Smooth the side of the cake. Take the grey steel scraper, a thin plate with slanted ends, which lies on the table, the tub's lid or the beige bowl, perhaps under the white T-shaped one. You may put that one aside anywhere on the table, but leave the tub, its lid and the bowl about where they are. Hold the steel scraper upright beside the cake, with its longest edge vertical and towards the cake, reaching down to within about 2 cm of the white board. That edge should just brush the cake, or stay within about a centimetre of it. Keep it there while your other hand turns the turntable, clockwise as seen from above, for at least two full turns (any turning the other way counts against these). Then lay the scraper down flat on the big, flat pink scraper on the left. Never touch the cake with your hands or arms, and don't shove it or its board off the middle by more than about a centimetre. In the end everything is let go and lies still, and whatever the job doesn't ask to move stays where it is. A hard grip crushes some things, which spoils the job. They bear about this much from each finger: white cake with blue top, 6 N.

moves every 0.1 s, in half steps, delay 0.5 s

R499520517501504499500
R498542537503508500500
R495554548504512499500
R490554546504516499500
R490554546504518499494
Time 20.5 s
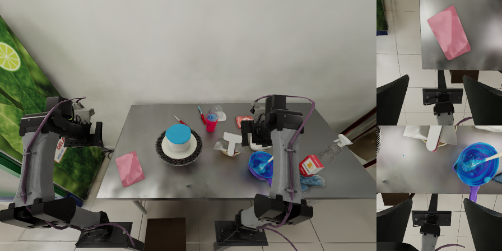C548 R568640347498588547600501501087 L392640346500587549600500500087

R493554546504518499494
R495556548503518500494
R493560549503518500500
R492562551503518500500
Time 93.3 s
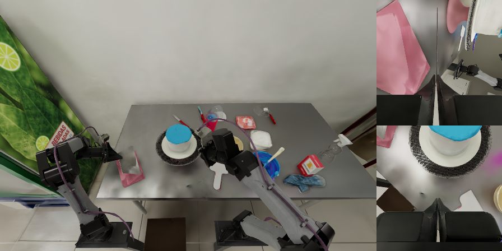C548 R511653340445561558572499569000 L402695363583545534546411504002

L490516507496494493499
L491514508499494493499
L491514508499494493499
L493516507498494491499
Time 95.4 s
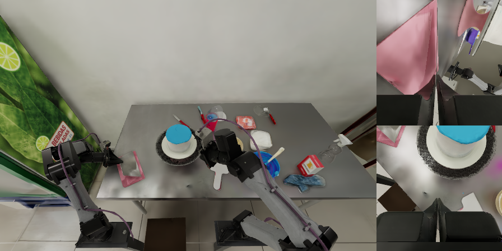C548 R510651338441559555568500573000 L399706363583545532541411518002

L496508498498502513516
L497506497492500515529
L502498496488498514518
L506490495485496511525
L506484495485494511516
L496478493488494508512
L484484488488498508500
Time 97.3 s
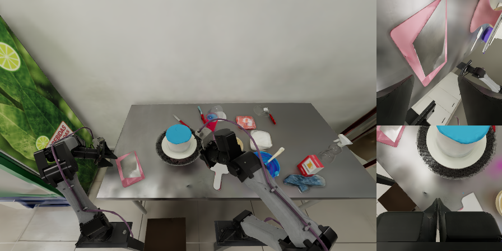C548 R510651338441559555568500573000 L389699361574561527559421517072

L516466497504504504500
L517470495
L519468497
L520466498
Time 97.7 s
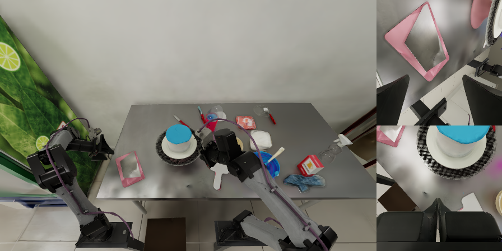C548 R510651338441559555568500573000 L388687363567568530572430497086

L516468499
L510474502
L506486500
L503496500
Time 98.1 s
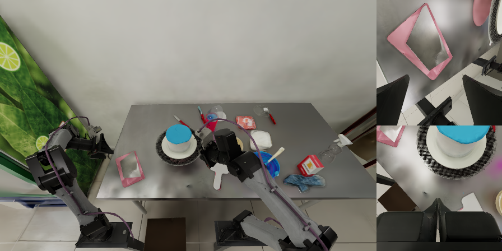C548 R510651338441559555568500573000 L388685362565569530574434492086

hold
hold
hold
hold
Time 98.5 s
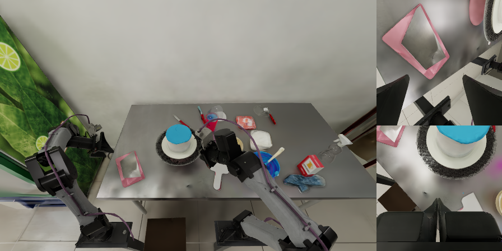C548 R510651338441559555568500573000 L389682362565570531575434490086

hold
hold
hold
hold
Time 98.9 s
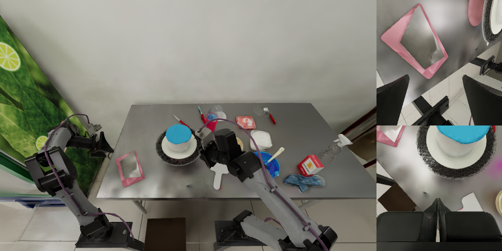C548 R510651338441559555568500573000 L390681362565569531574434492086

hold
hold
hold
hold
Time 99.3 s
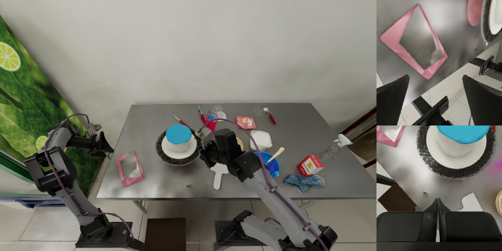C548 R510651338441559555568500573000 L390681362565569531574433492086

hold
hold
hold
hold
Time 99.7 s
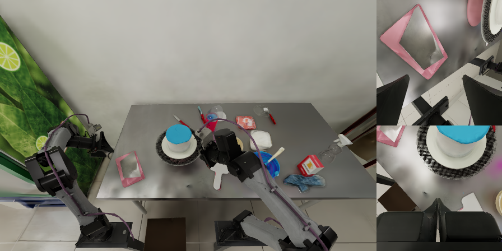C548 R510651338441559555568500573000 L390681362565569531574433492086

done
